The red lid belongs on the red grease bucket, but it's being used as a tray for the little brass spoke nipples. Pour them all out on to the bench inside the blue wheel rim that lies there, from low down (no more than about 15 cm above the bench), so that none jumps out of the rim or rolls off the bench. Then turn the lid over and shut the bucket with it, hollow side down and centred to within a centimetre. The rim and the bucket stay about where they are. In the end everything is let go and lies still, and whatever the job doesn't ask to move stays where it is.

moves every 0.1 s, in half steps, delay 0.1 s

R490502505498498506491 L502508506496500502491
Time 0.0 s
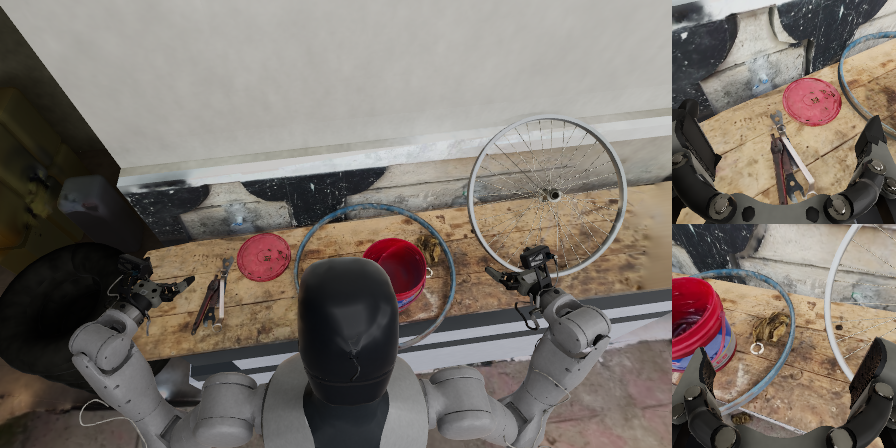C557 R608731376458526587590502543121e608774276 L388724366534525591594500465121e394768266

R479502511497496510491 L503516510494500502491
R455506524493490520486e519480479 L511532525486502505484e474470471
R436508533490488530491e527472475 L514546535482502507489e462454464
R422522542480484533486 L519568547471502510484
R411520545478480537490 L523578555467502510489
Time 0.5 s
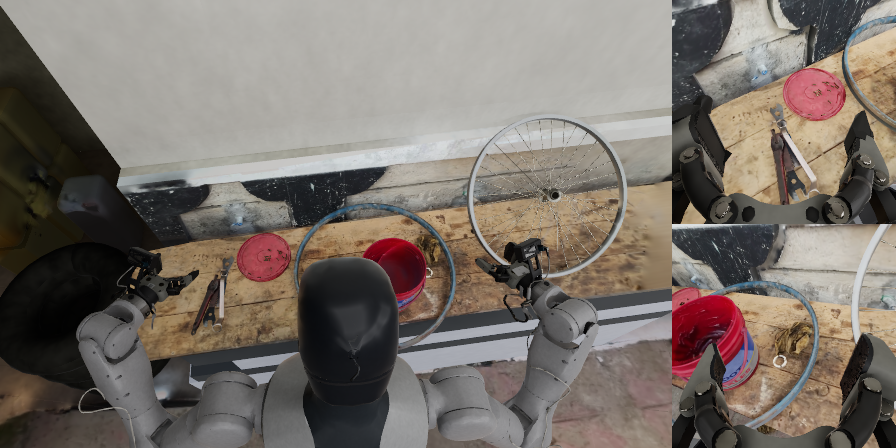C557 R599732381449522583586520548104e611771274 L390731372533535588594500465102e389762263

R407514549478480537485 L527576562469502512484
R409512549478480535490 L526574566469502512489e443420523
R409510549476478535486e526474545 L528574568469504512484e438404531
R411510549474478535491e523474551 L524580565469502512489
R413512547472478531486 L524580565469502512485
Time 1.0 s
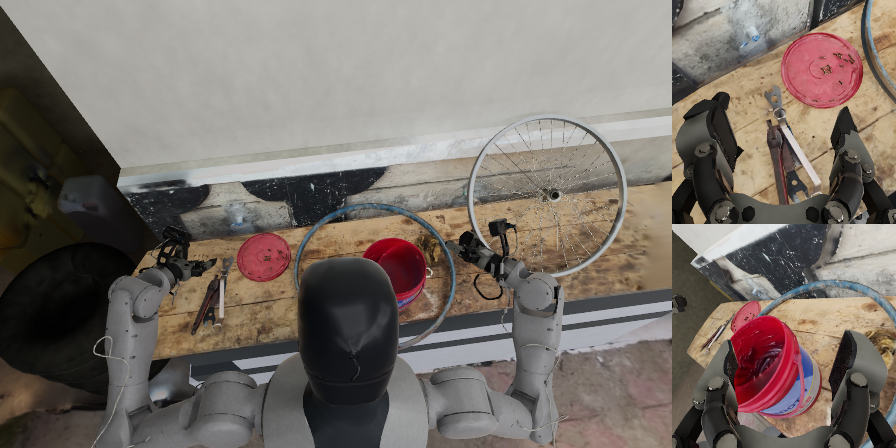C557 R576735393428516568563556553082e616767283 L396749388529560575593500464079e376745270

R411510547472478531490 L533564560475506511490
R448502529483488517494 L508548536481502509494
R448502529483488517490 L494550534481496511489e505504560
R465500520487490511491 L502536532486498507490e515552561
R446504529481486517494 L529540552486504505493
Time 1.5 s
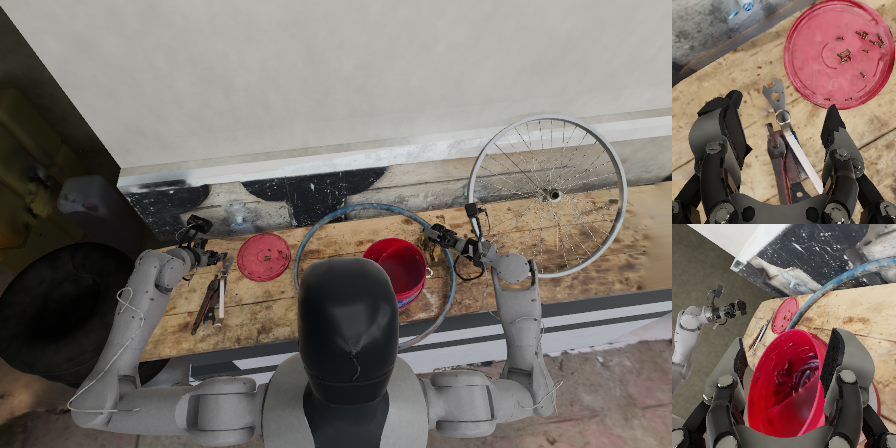C557 R559737401417513554542577548065e616764297 L400764399523575561593500464062e371728284

R430502536473482523491 L525554563482502507489
R413506543467476526491 L534570570476502507490
R413500543465474526486 L528566566478502507485
R414498541463474526490 L527564558482502507489
R418496538465476522489 L520562545486500505488e537500564
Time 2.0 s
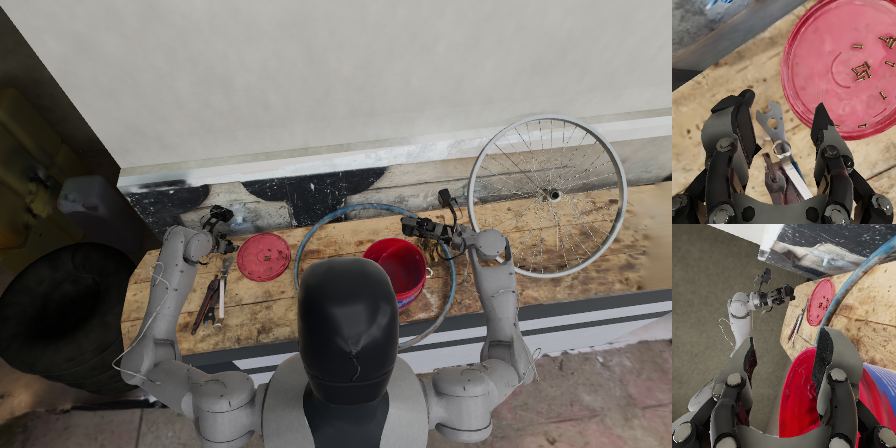C557 R541740410407508535519594529049e607764314 L405780414518587546593501462044e382742308

R422498536465476518494 L516558537488500503493e531494552
R436498529471480514500 L509546527492500504500
R447496523475482513500 L509538521
R463496514483488509500 L505528512
R475496511488492505500 L504522506
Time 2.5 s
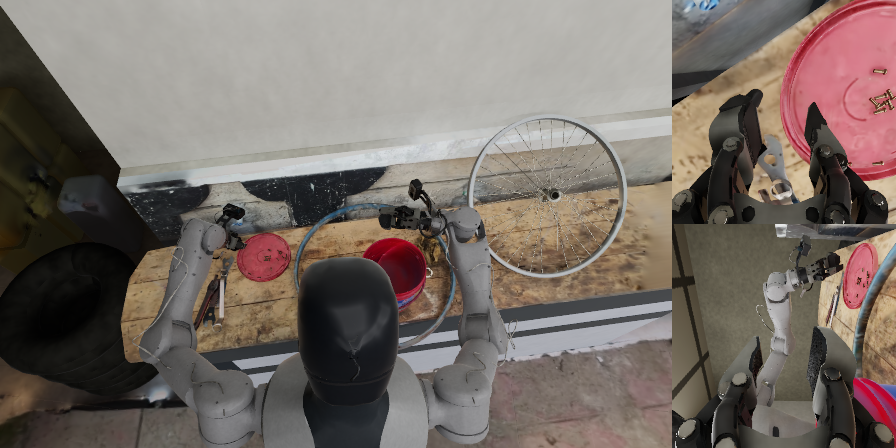C557 R526741417401502517502600505041e595761330 L408791421516590540593500462035e389743318

R488498503494496502500e501486510 L502512502
R494498502e508490504 L500506500e498490504
Le496490502
hold
hold
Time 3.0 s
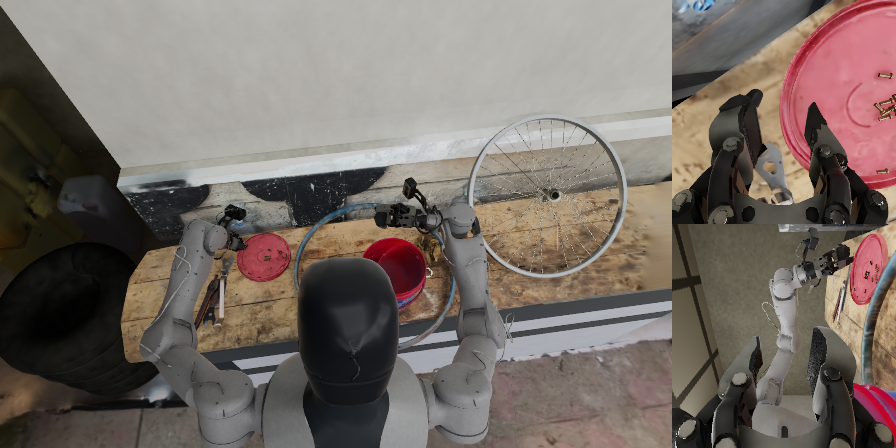C557 R523741417401501514501600500041e594759332 L408793422516590540593500462035e389743318

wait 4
L500506500
L498512500
L498522498
L498530498
L502528498
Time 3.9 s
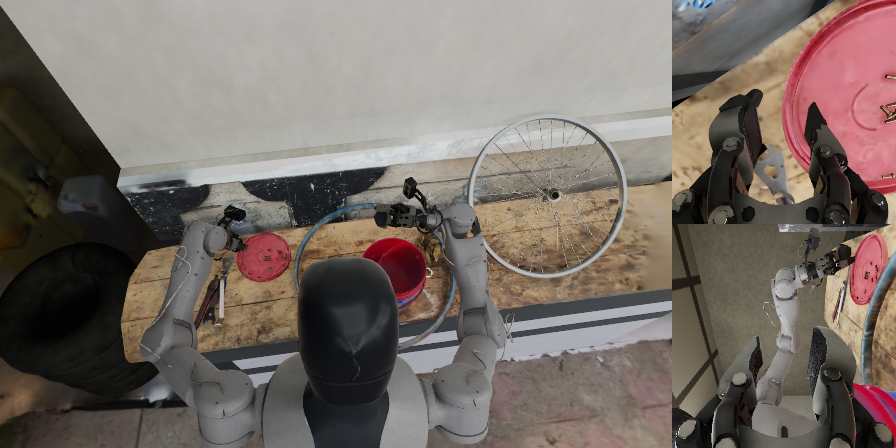C557 R523740417401501514501600501041e594759332 L408796422516590540593500463035e389743318

L502524498
L502516498498502500466
L500510496498502500466
L500506498498500502478e496492502
L498506496498500502490e496492500
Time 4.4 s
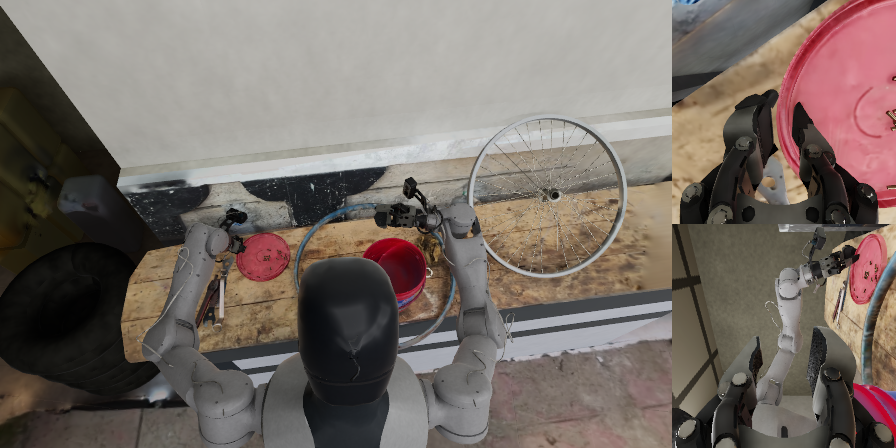C557 R523740417401501514501600501041e594759332 L408799422517590540593500462012e390744318

L498506496498500502490
L498506496498500500490
L498506496
L498506496
L500504498
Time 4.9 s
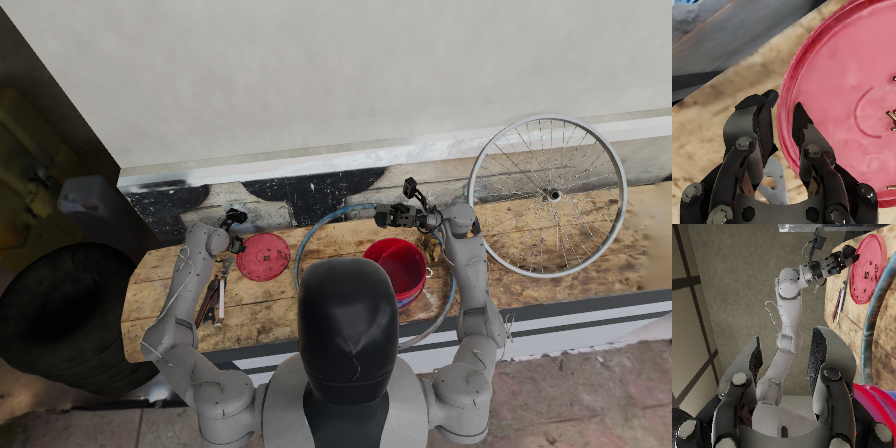C557 R523740417401501514501600501041e594759332 L408799422516590540593500462012e389743319

L500504498
L500494498
L502486498
L512462501
L522438505
L543416510504498498490
L555408511504494500490
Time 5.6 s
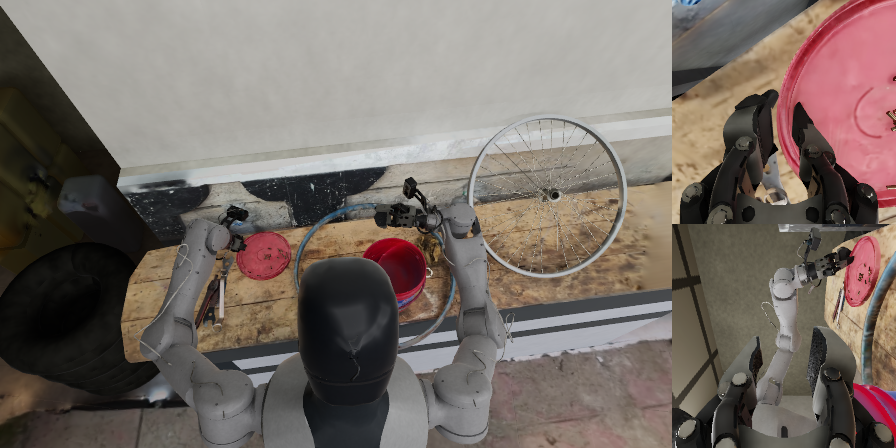C557 R523740417401501514501600501041e594759332 L410793421515591537593500463012e389741320

L571406512506494498490
L577406512506494498490e508462529
L580412510504494500490e512456533
L582416509502496502490
L586420509502494500490
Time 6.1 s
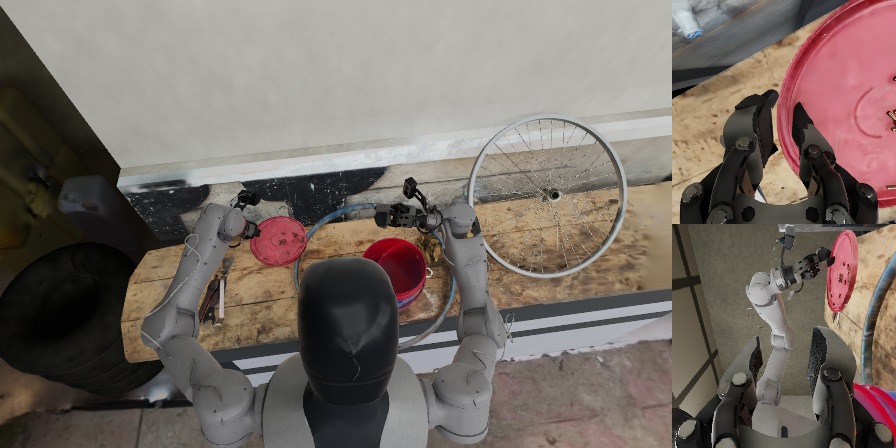C557 R523740417401501514501600501041e594759332 L427773423512591539596500471012e392734326

L588420509504494500490
L590424509504494500490e530446540
L590426509504494500490e530430538
L586428511504492502490
L588430511504492500490
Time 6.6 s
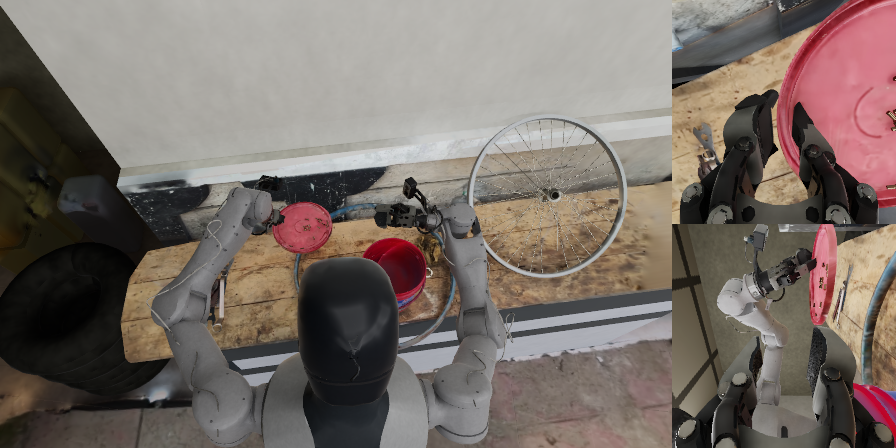C557 R523740417401501514501600501041e594759332 L448756424509591540598500478012e401723336

L588436511502494500490
L584440511502494502490e556426529
L569450512
L557458513504498502490
L539474510
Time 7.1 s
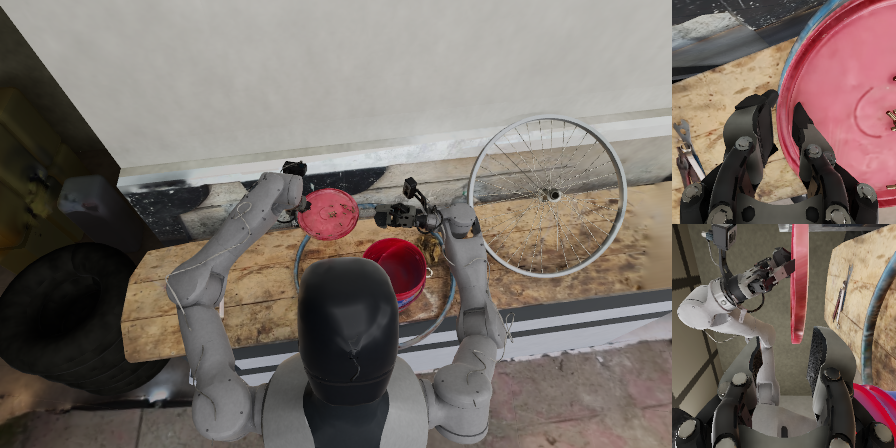C557 R523740417401501514501600501041e594759332 L468743426507591541599500483012e413710343

L530482508e520464503
L512490505e506470498
L498490504
L498494502
L498494502
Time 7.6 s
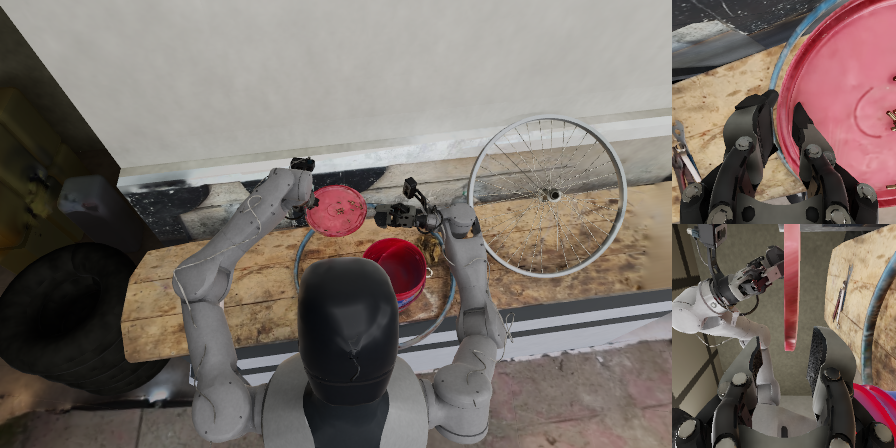C557 R523740417401501514501600501041e594759332 L472741427507591541599500484012e417705344

L500494502
L500494502
L500496500
hold
hold
hold
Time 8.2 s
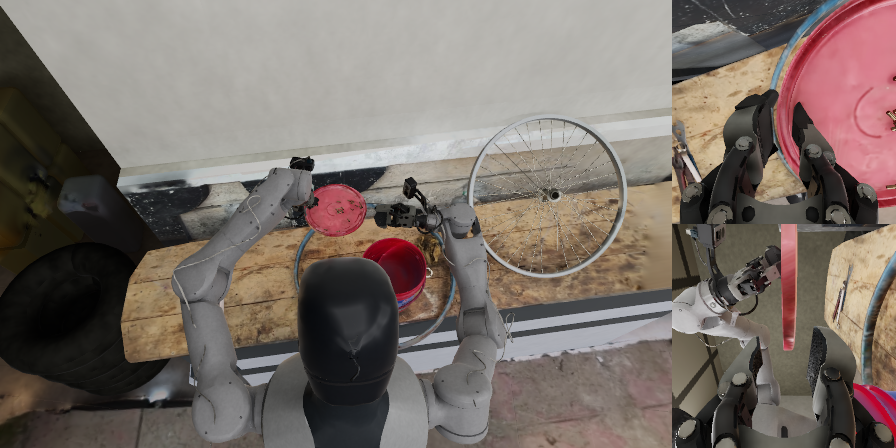C557 R523740417401501514501600501041e594759332 L472741427507590542599500484012e417705344

R490502501
R478504501
R464506500
R458506500
R464506500500498500491
R472504500500498500491
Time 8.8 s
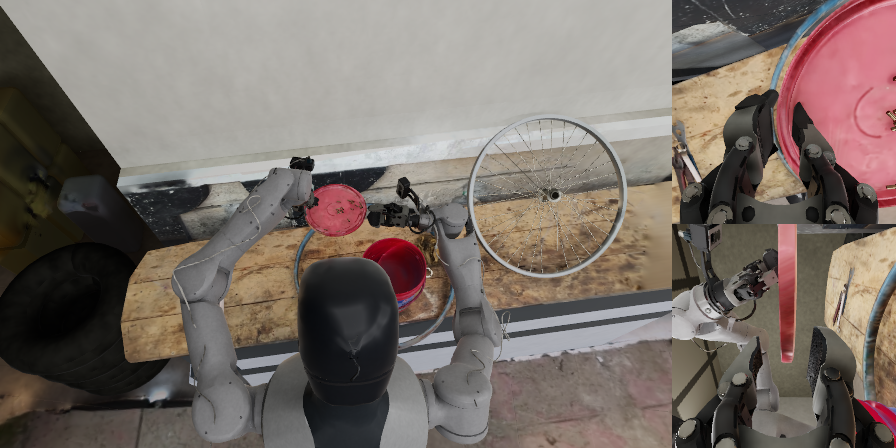C557 R517741418401501515501600501039e592760333 L472741427507590542599500484012e417705344

R484502503500500500462
R490500501500500500467e506492502
R496502500500500500480e510492501
R498502500500500500487
R498502500500500500487
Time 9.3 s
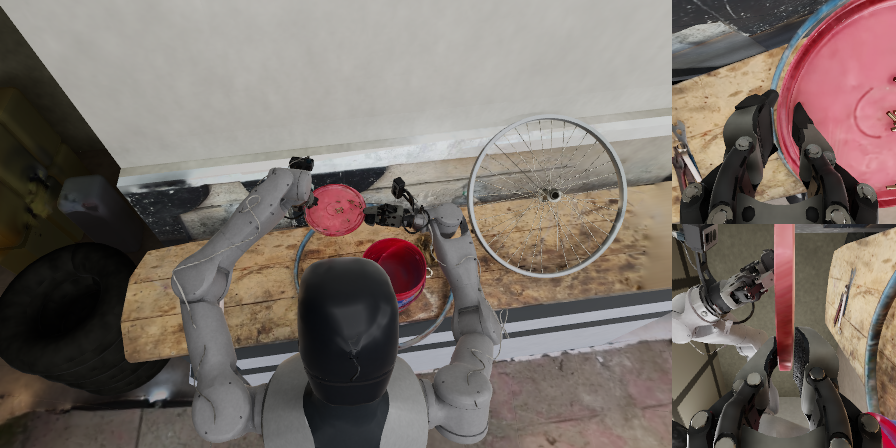C557 R514741418401501515501600501013e591759334 L472741427506590542599500484012e417704344

R498500500500500500487
hold
L502500500500500500522
L502498500500500500522
L498484498500500500518
L492470498e496462492
L465458480e463454476
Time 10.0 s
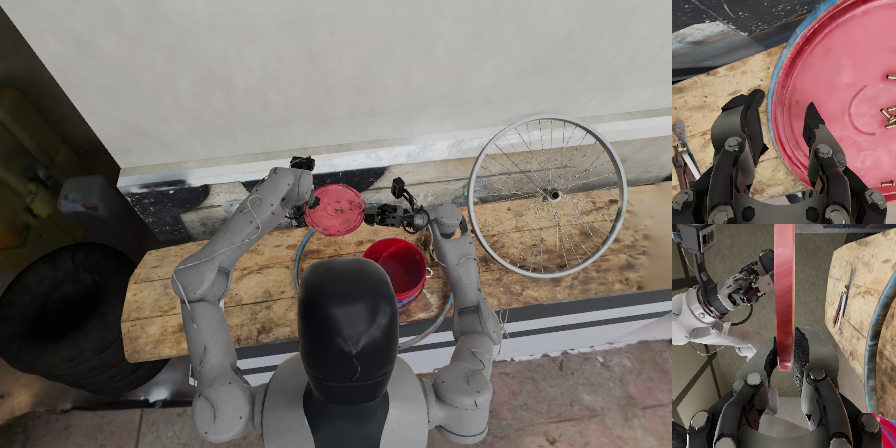C557 R514741418401501515501600501013e591759334 L473738426508591541599499483032e414703342

L434454466504500502500
R506506504 L417470451506502500508
R510514507 L417486443508504498508
R515532517500498496490 L413496439508504498512e398496426
R517544525503498490490e501476518 L413502439508504498508e406494417
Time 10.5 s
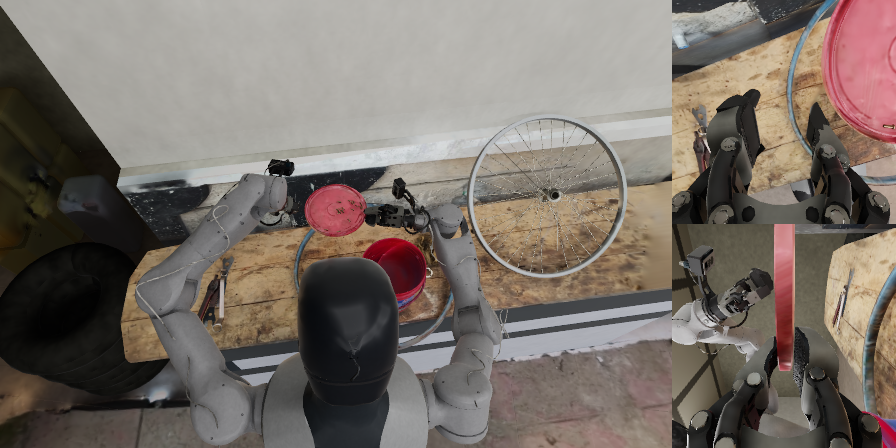C557 R515743419401501514501600501013e591759334 L457732416509589545598500481040e399699333

R516558533507500482490e497468524 L413502441506502500512
R518566535513498477490 L419504443504502500509
R514564531513498475490 L432502454504502500513
R505552524511500475490 L446500463502500498509
R499536516511500479490 L463500474502500498505e474494457
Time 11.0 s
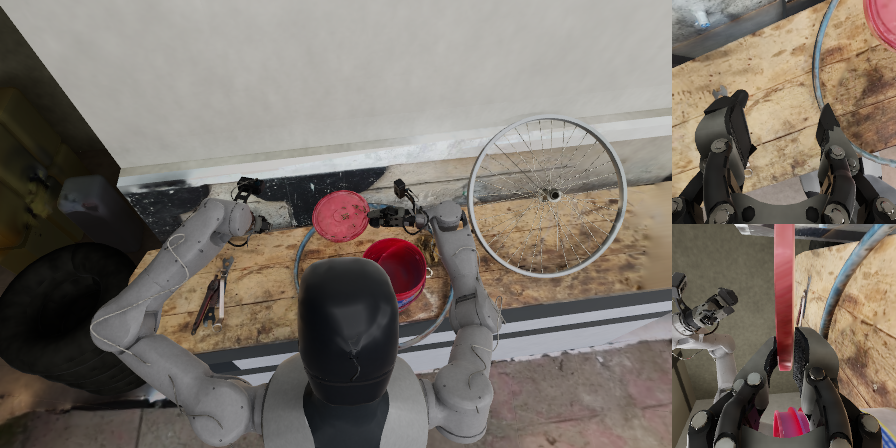C557 R519760427403519514521597511013e589752339 L438733402511587549598500479060e382700315

R499526512509500484490 L475500483e484488467
R500510506507500488490 L484498493
R500498502505500490490 L492498498
R500492500504500492490e518484501 L498500500
R502494500504500492490e518482501
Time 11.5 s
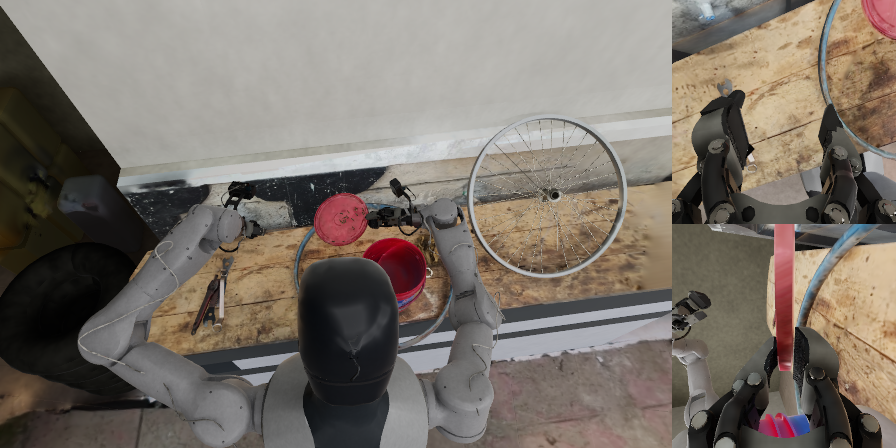C557 R518763428405527515529594516013e589750340 L435733399511586549598500478060e379699310

R504498498505500490490 Le502482494
R504494500504500494490 Le502478492
R502494500502500494490 L496498502
R502496500502500494490
R502496500
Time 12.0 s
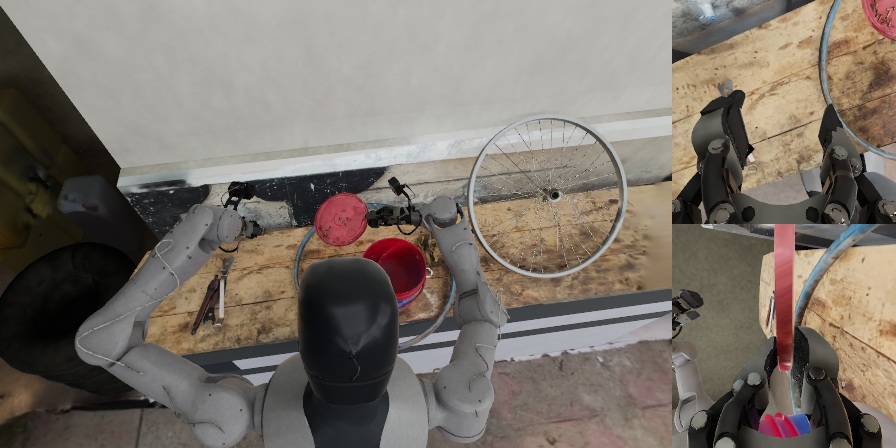C557 R518762428407532515535592519013e591748340 L434733399511586549598500479060e379697309

R502498502504500496490
R502498500504500494490
R500494500504500492490e512484501 Le502482494
R500494498505500490490e514482501 Le502480494
R502494498505498488490
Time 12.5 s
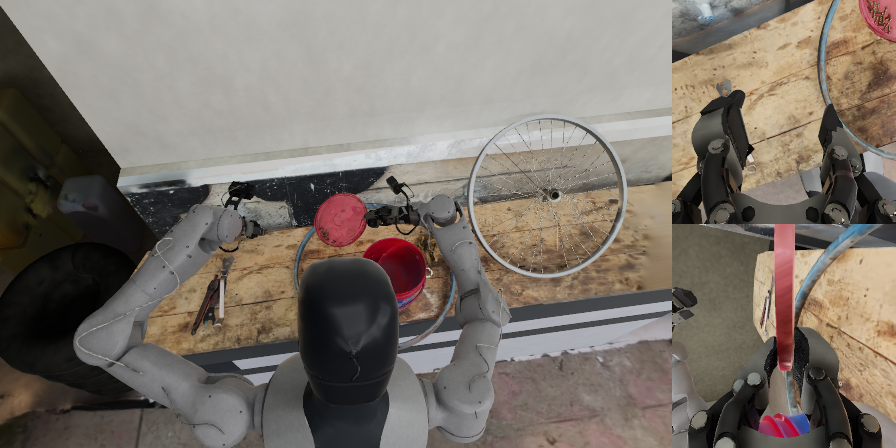C557 R517761427408536516539590522013e593746341 L435733399511586549598500478060e379696308

R498490494509496484490
R494488492511496481490
R485482481518492473490
R481482475522488465490
R470478458530480458490 Le502484494
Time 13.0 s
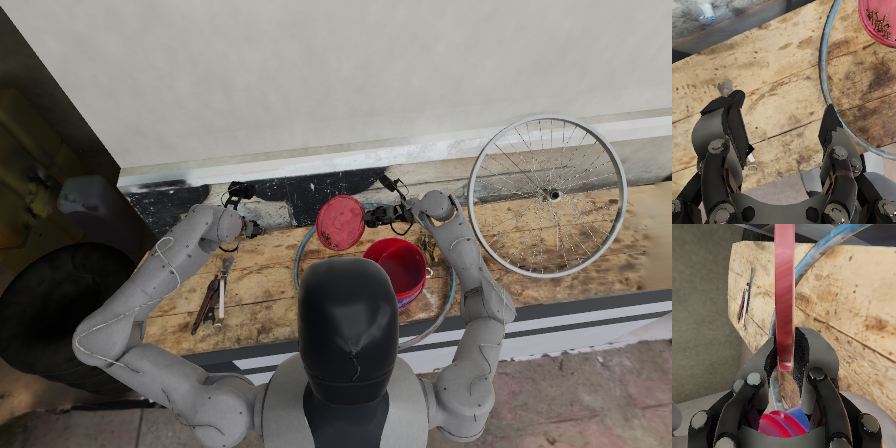C557 R515760424415551516553579532013e595742341 L434733399511586549598500479060e379695308

R463478446537474452490 Le502482494
R454482431543468448490
R450484423549466447490
R450490417553468447490
R452494417555470449490e504448508
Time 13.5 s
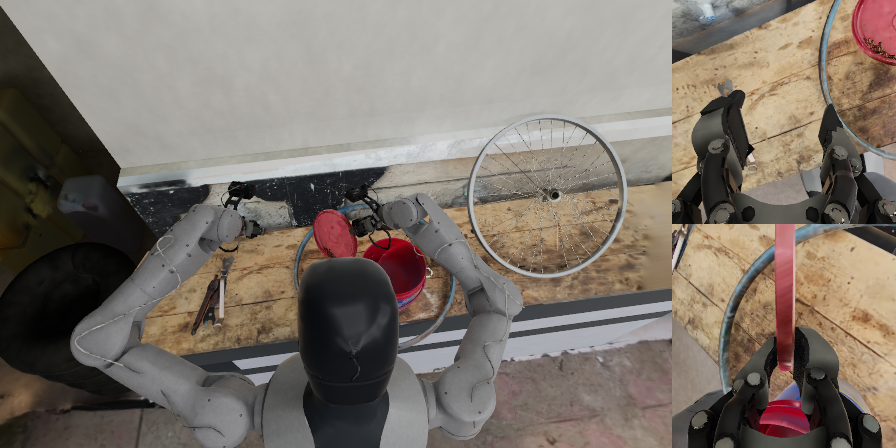C557 R505756410440577522566532567013e596732343 L434733400511586549598500479060e379693307

R460498428553476455490e498446508
R467500442550484459490
R473496452548482465490
R475494453546476468490 Le504486496
R484488455548466473490 Le504484494
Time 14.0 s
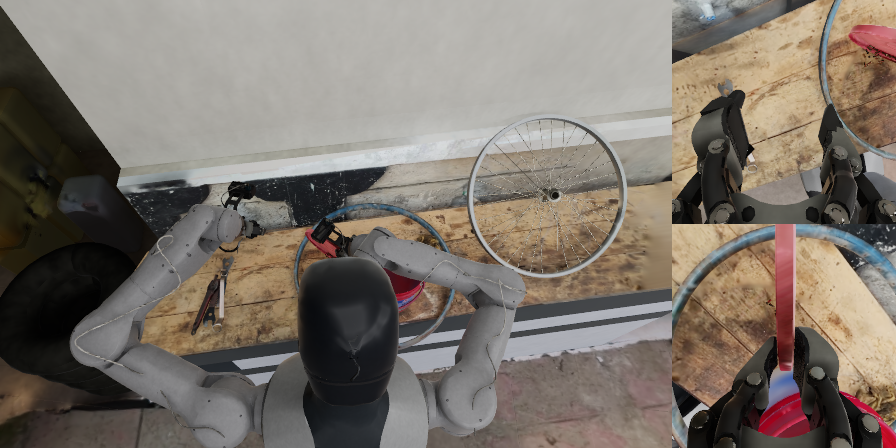C557 R496755395463579549554475580013e595722345 L435733399511586549598500478060e380692307

R487488449547458475490e517460491
R495486450549452479490e537470478
R501484450551448483490
R509488450551446489490
R513492455552446493490
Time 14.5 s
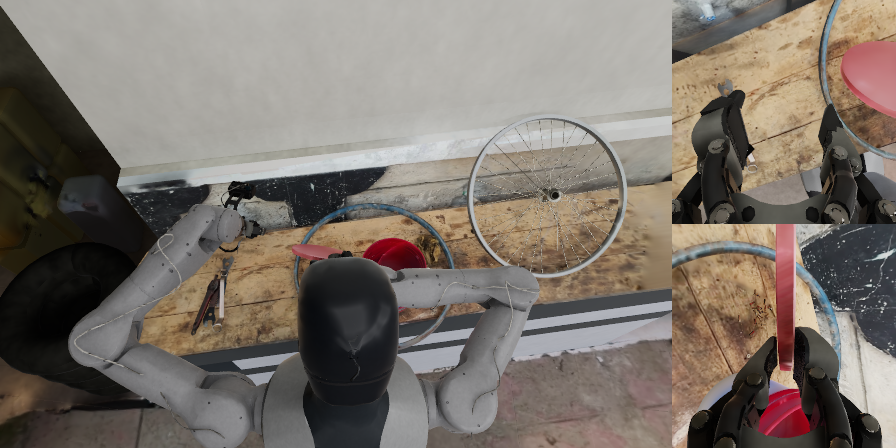C557 R492751382451559564513432573013e602716341 L434733399511586549598500479060e380691307

R518500465544456496490
R518506473536464500490
R515506489520482501490e538526460
R514510501e515518483 Le502490498
R504502504 Le502490498
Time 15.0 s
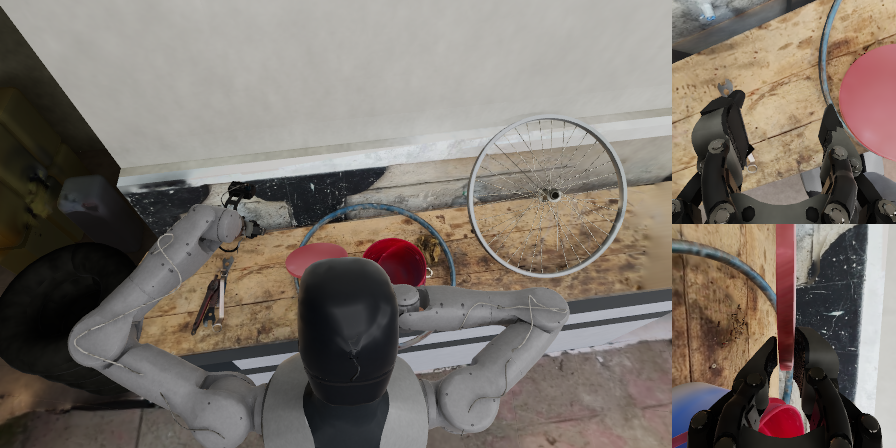C557 R494750375432540561492413548013e616720329 L435733399511586549598500479060e380690306

hold
hold
hold
hold
hold
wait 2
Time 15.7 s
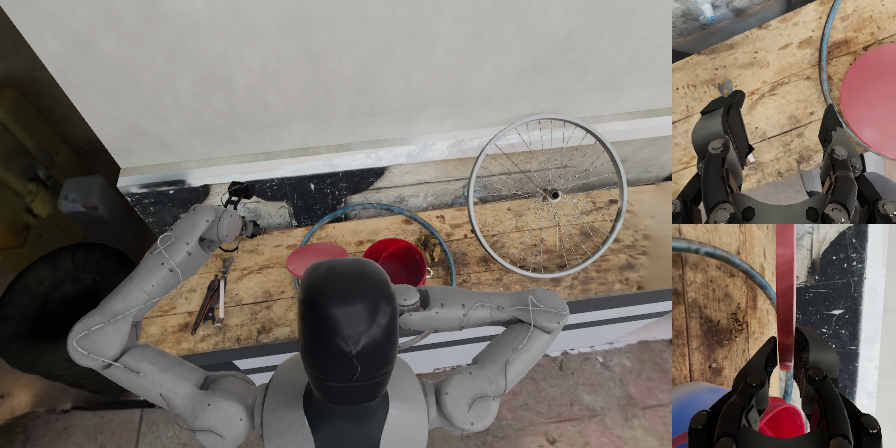C557 R494750375432540561492413548013e616720328 L434733399511586549598500479060e380689306

hold
R510490507502498498490
R517482513504498496490
R543464526510496495490
R560452531516492493490
R592446531526490495490
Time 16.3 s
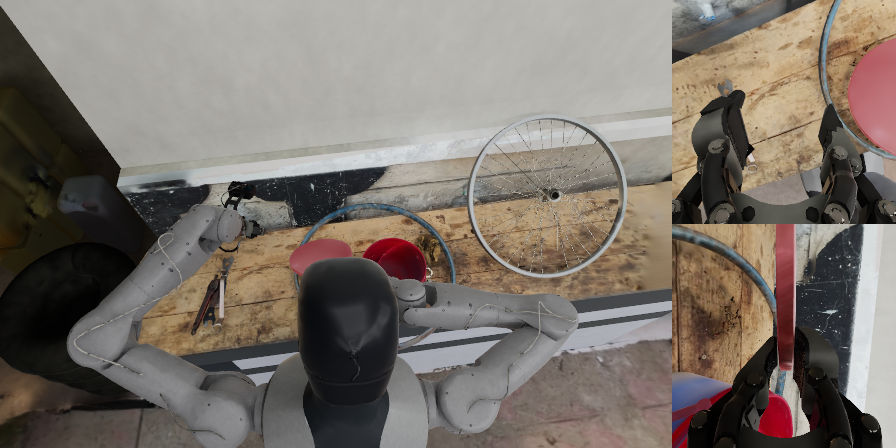C557 R498746377431540560487411544013e620719322 L434733399511586549598500479060e380689306

R609450522530488498490
R622472505530490502490
R625486489530490506490
R626508475524492509490
R626518469521494511490
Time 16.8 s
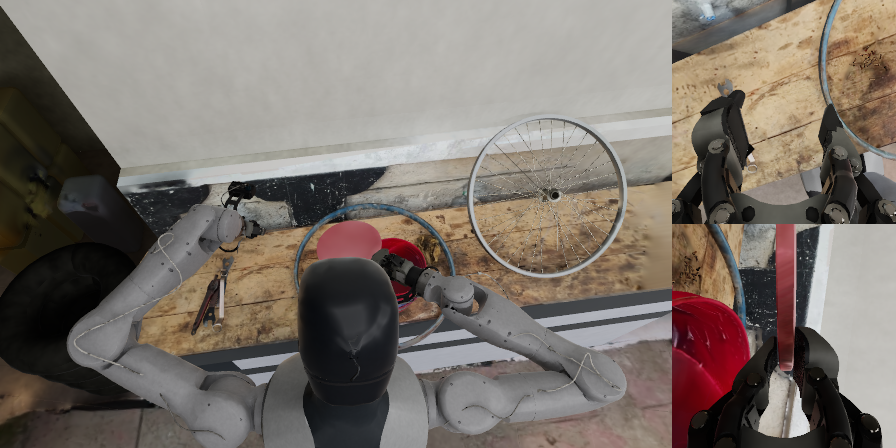C557 R523737377421522558484402515013e633721290 L434733400511586549598500479060e380689306

R622526469513498513490
R616528470507500512490e486474399
R597524477503500510490e488468433
R581530484500500504490
R555518491
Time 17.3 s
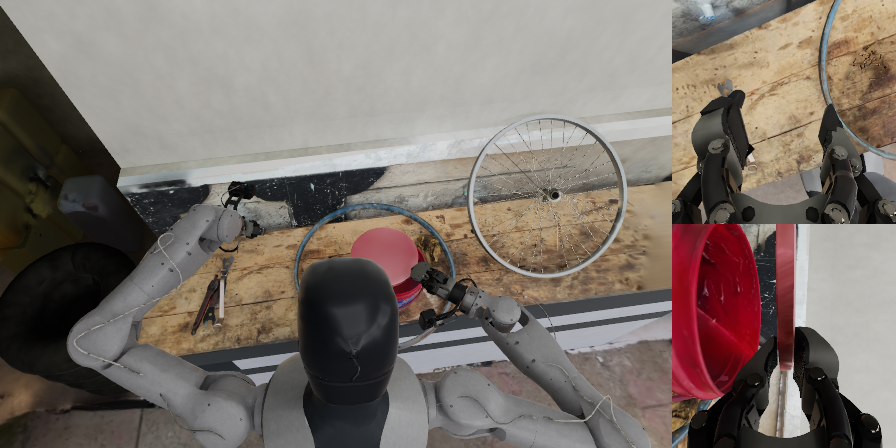C557 R548741369417507555493400502013e631720264 L434733399511586549598500479060e380689306

R538512496
R516504497
R508502500
hold
hold
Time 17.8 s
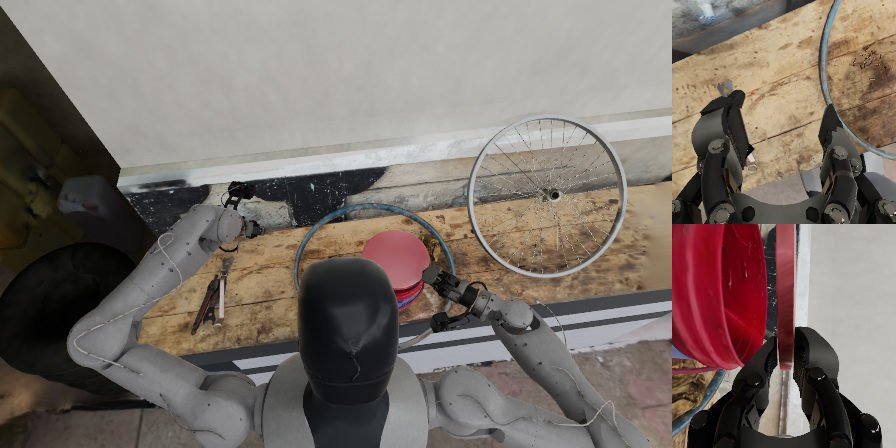C557 R555742368417507556494400502013e631719260 L434733399511586549598500479060e380689306

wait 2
R500508498
R500518500
R500528500
R498532500
R498526500
R498520500
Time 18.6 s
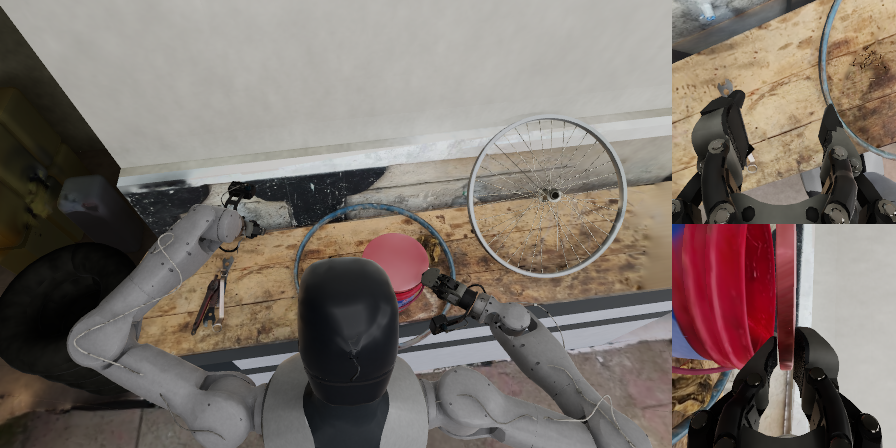C557 R555747368417506556494400502013e631719262 L434733399511586549598500479060e380689306

R500510500
R500504500
hold
hold
R498498500498500496514
R498496500496500494507
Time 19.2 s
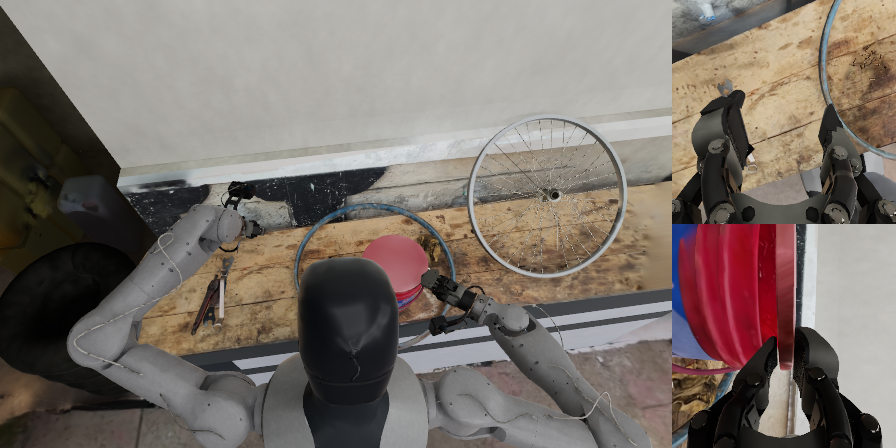C557 R555749368417507556494400503014e631719262 L434733399511586549598500479060e380689306

R500492500491500483511
R502494500483500475505
R504488498486500471506
R504492498486500471500
R512494493487500475500
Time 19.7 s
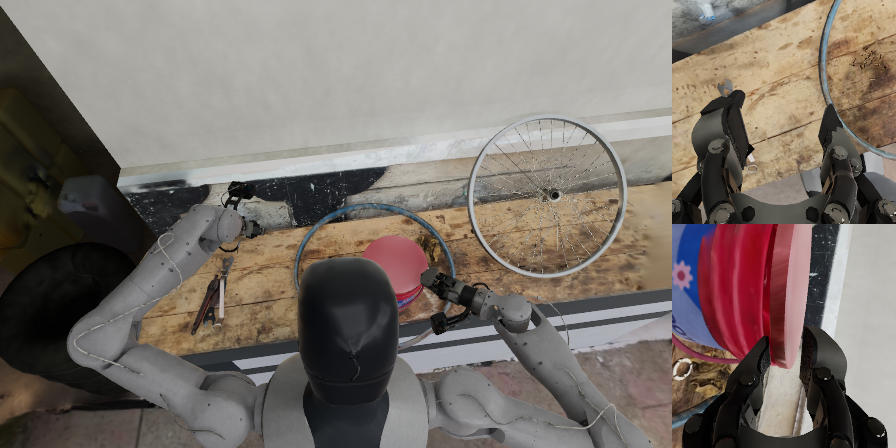C557 R555750368420529553476404516027e630718260 L434733399511586549598500479060e380689306

R521494487491500481500
R537490476495500488506
R552484469495500490506
R560472469496504494520e479478449
R560460471500504496517e475476449
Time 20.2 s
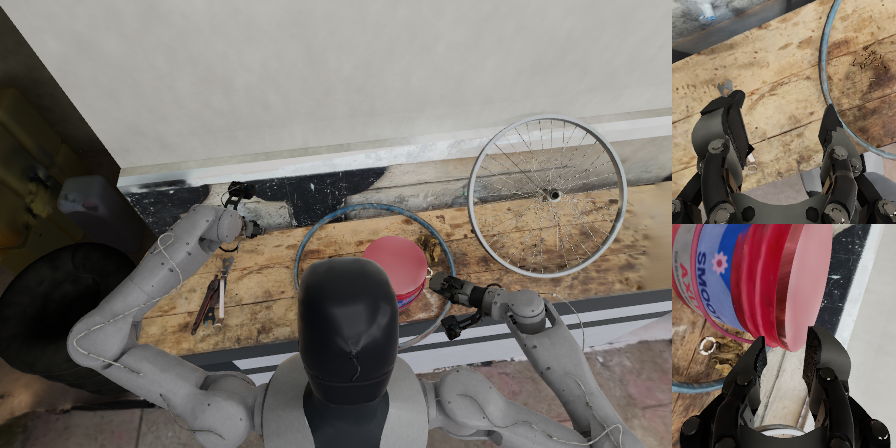C557 R563747362424542549464409523036e628717254 L434733399511586549598500479060e380689306

R543464476500502498526
R531466488500504498517
R514482495500502498510
R506492500
hold
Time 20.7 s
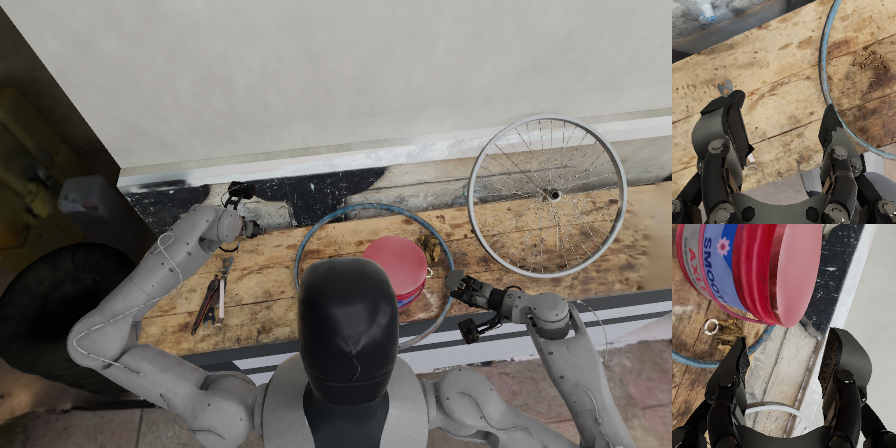C557 R570740358425543550463410523064e625714248 L434733399511586549598500479060e380689306

hold
hold
hold
hold
hold
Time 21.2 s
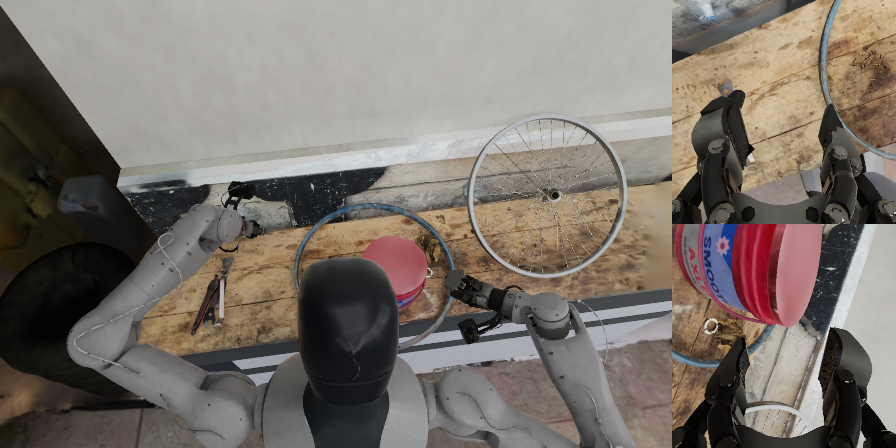C557 R570740358425543550463410523064e625714248 L434733399511586549598500479060e380689306

hold
hold
hold
hold
hold
